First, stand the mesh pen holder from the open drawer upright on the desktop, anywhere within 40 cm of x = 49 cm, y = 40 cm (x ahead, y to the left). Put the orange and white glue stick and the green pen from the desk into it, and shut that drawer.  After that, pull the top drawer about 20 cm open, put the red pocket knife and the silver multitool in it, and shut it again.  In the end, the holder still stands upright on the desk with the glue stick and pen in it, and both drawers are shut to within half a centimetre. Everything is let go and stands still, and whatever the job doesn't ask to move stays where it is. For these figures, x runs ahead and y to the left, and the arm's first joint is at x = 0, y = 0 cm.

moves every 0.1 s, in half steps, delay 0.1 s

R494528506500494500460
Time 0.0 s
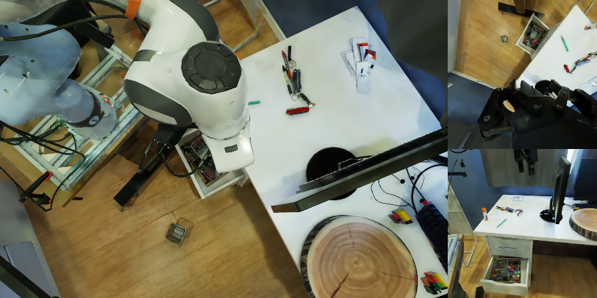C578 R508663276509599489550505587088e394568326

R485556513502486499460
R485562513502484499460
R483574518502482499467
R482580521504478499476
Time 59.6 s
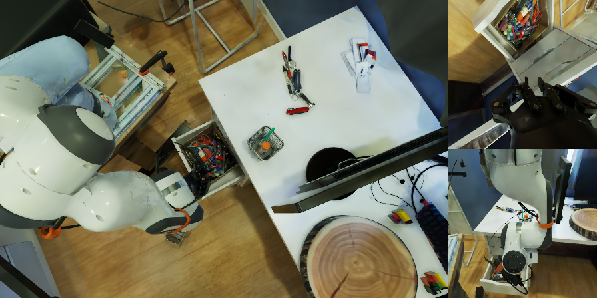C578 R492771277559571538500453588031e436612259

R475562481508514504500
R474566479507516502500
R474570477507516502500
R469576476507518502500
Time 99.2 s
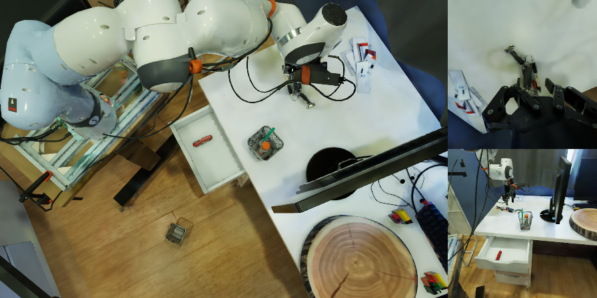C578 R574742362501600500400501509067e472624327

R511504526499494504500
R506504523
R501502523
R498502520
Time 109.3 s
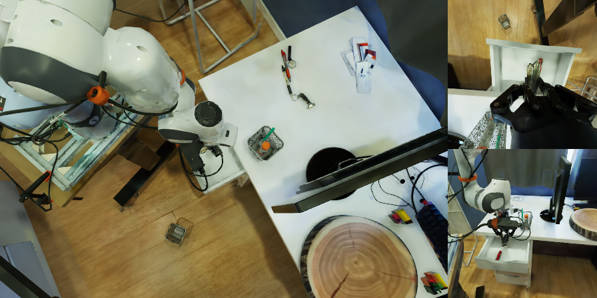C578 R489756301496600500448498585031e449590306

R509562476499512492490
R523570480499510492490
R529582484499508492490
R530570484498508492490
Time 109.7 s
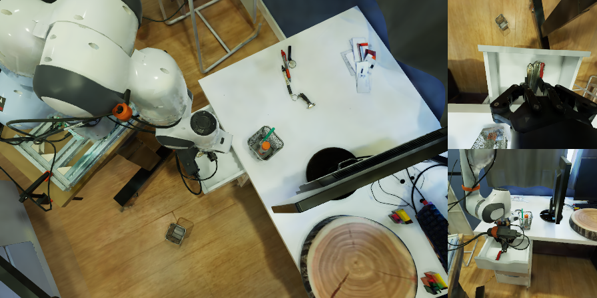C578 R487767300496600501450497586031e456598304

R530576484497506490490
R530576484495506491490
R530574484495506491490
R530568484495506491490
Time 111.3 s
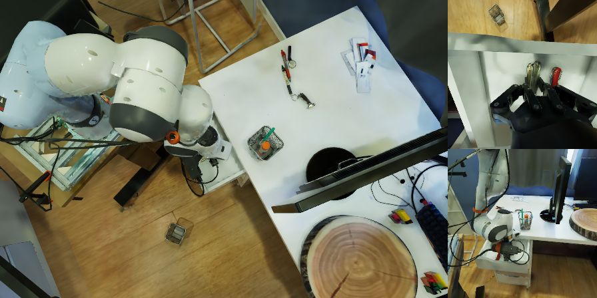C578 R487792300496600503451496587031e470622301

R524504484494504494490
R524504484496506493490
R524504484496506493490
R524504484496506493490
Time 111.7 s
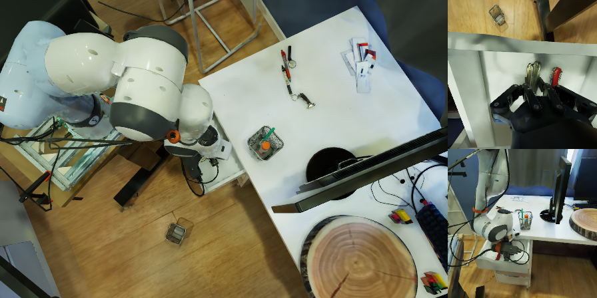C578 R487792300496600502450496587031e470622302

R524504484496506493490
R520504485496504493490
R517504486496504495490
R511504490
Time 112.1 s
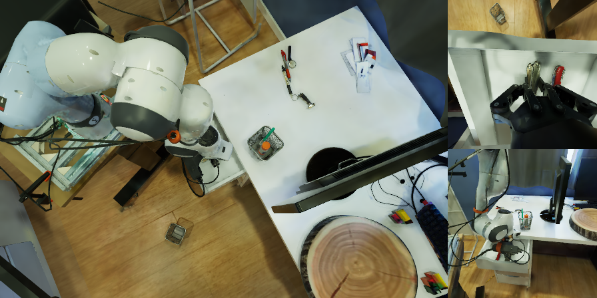C578 R490792299499600501452498588031e470623302

R506504494
R504504494
R503502495
R503502495
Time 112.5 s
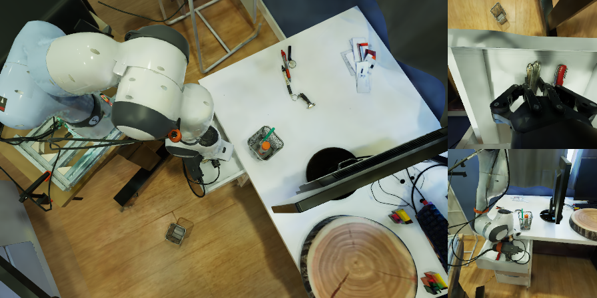C578 R490792299499600501452499588031e470623302

R503502495
R499500498497500499517
R494498502497500499517
R494462502499500498518
R494426502500500500510
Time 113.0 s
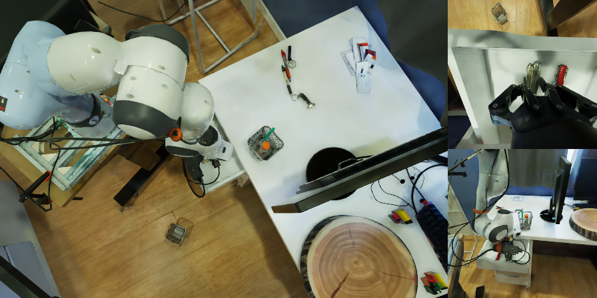C578 R490792299499600500452500588047e470621303

R494376502
R492334501
R484354501
R453364478506502500500
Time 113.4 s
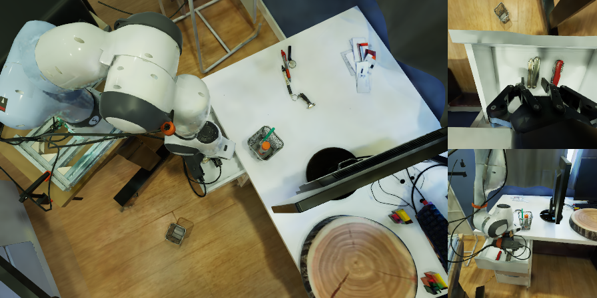C578 R493782298501600499452501588049e466614303

R424380453512504498500
R403414435517504494500
R400440425519502494500
R406458425518502490500
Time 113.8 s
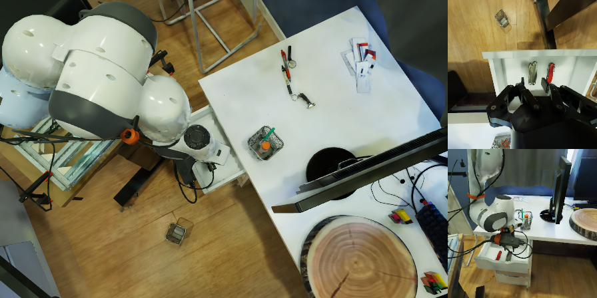C578 R484768289503600504458498591049e455602293

R431470451514498491500
R440476459513496489500
R445478461513496487500
R441482454515498487500
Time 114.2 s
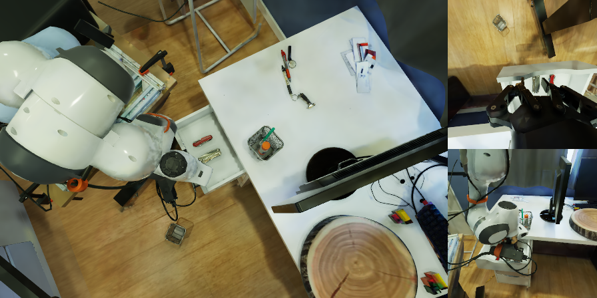C578 R475767279507599510461493592049e443601276

R449484460513498487500
R455512466514498485500
R462536474516498484500
R470558478520500483500
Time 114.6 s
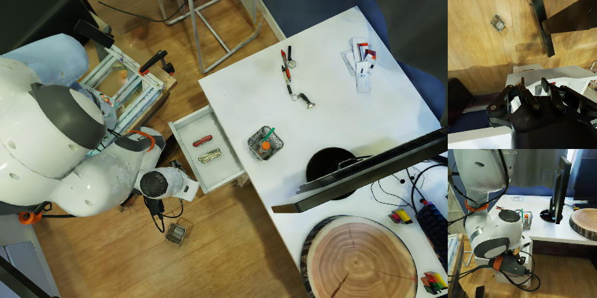C578 R466769271512598516464489593049e431605262

R488576489519500481500
R503588495517500480500
R514594504515500480500
R521572508511498484500
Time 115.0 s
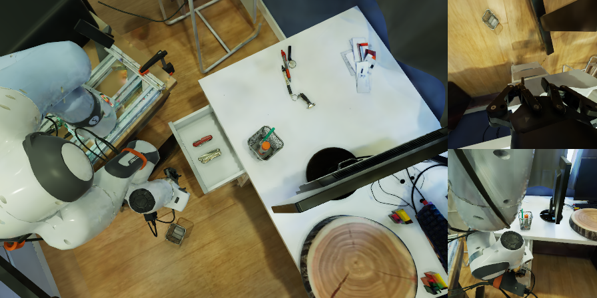C578 R463780269517596523467484593049e423616251

R539560517510496484500
R553548521508496485500
R562526522504496486500
R562508522503494489500
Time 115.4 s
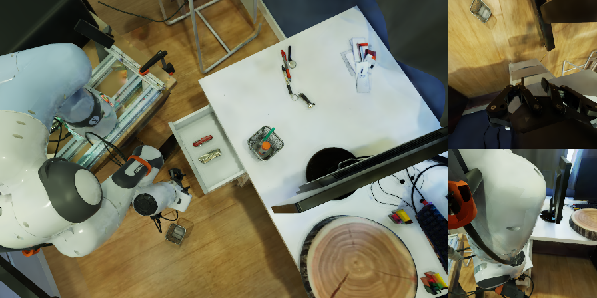C578 R466791272522594528468480593049e422630245

R556496522499494492500
R552488519498494494500
R564486528504502492500
R577488536511510490500
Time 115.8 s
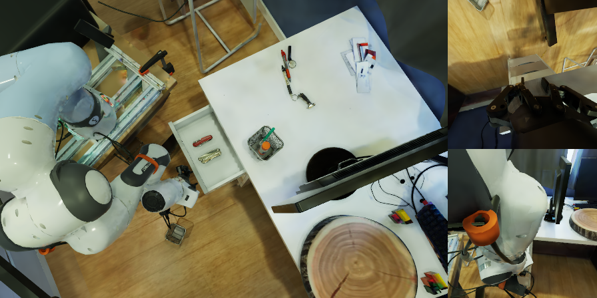C578 R473794276524593529466480592049e424635245

R572486533511512490500
R585488542517516486500
R591488546518520486500
R580488539518518486500
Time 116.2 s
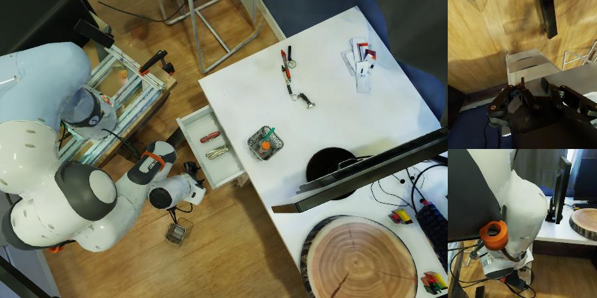C578 R483794281529590533472476593049e425640244

R587490541520518483500
R592490544522520482500
R581488537518518484500
R587488541520520483500
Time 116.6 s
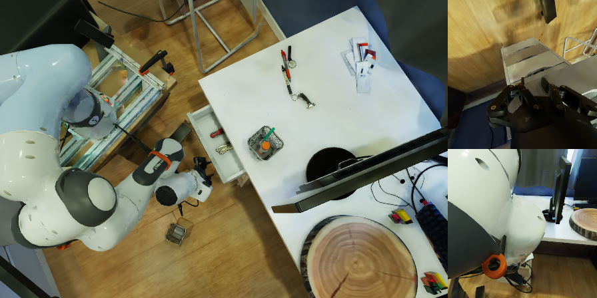C578 R493795287537585537479469593049e423648243

R594488543522522482500
R583486536518518484500
R588484538518520484500
R587484535518518484500
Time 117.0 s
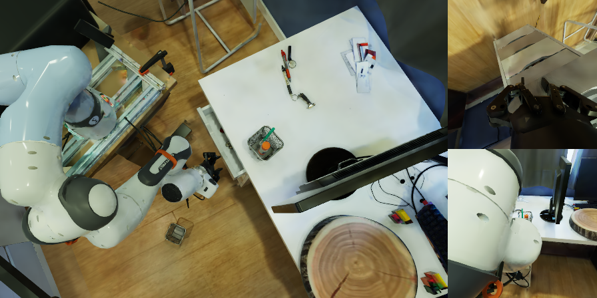C578 R502796293544580541484462591049e421656243

R577482530514516485500
R566480521510512486500
R555480514505508490500
R547478508504504492500
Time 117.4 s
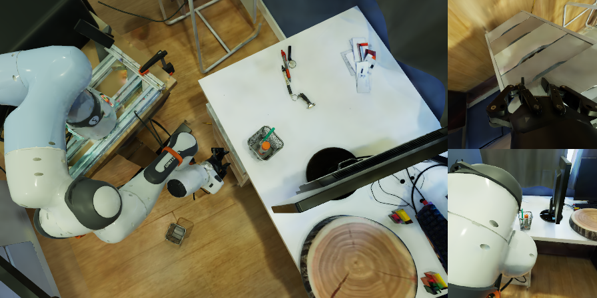C578 R510797298550575542489457590049e421664244

R544476505502502493500
R544476505
R544476507
R541476503
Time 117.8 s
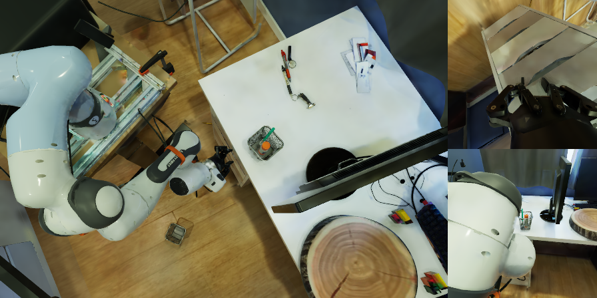C578 R513797300552574543490456589049e421667244

R541476503
R541476503
R544476505
R549474507
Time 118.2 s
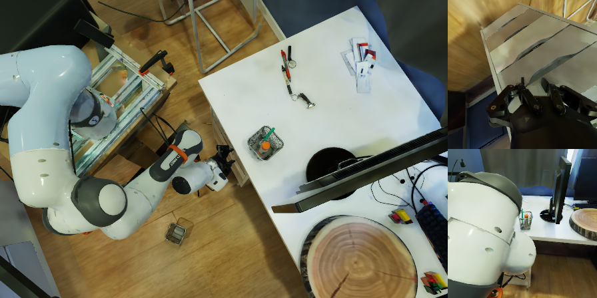C578 R515797301552574543490456589049e423667245

R549474509
R549472509
R549472509
R547470510
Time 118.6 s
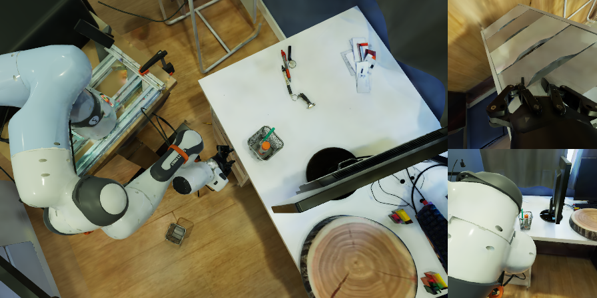C578 R515798300551574542491456589049e423667245

R547470510498498494500
R547470510498498494500
R547470510498498494500
R547470510498498494500
R547470510498498494500
R523484505498498494540
R496498501498498494540
R494498502498498494537
R480482490494494500528
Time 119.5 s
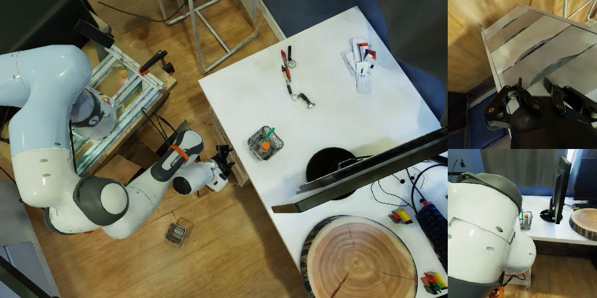C578 R514799301551575542492455589069e424667245

R469464470487490506519
R450442449482484516511
R431420438477480526500
R423398437473478534500
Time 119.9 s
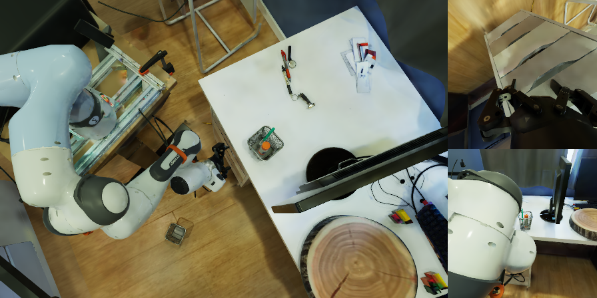C578 R509799297547578540491459591088e426661246

R416384441473476540500
R415372452474474542500
R414366456472476543500
R419376463474480538500
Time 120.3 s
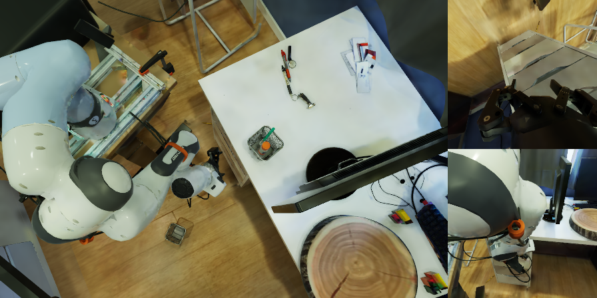C578 R501788290530589534488467594088e435637250

R424388468478484535500
R439416480485488524500
R451442486490492516500
R462462493495494510500
